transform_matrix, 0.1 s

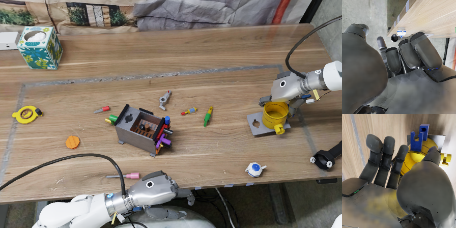R 536 -401 98, -21 1 -98, 64 76 -13, 73, tips -64 121 240, -62 214 239, -92 134 186, -105 129 163, -107 127 139. L 236 -73 65, -7 -63 -77, 70 -58 41, 22, tips -70 145 218, -69 178 218, -36 153 135, -15 153 131, 1 157 123. Camera 23 -17 876, 55 -3 -84, -5 -100 0
right matrix: -0.740 0.639 -0.210 0.536 0.653 0.758 0.009 -0.401 0.165 -0.131 -0.978 0.098; gripper: 0.073; thumb: -0.064 0.121 0.240; index: -0.062 0.214 0.239; middle: -0.092 0.134 0.186; ring: -0.105 0.129 0.163; little: -0.107 0.127 0.139
left matrix: 0.713 0.698 -0.071 0.236 0.510 -0.585 -0.631 -0.073 -0.481 0.414 -0.773 0.065; gripper: 0.022; thumb: -0.070 0.145 0.218; index: -0.069 0.178 0.218; middle: -0.036 0.153 0.135; ring: -0.015 0.153 0.131; little: 0.001 0.157 0.123

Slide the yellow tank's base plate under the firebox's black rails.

right matrix: -0.753 0.630 -0.191 0.524 0.653 0.753 -0.088 -0.366 0.088 -0.191 -0.978 0.124; gripper: 0.029; ring: -0.105 0.129 0.162
left gripper: 0.023; index: -0.068 0.177 0.218
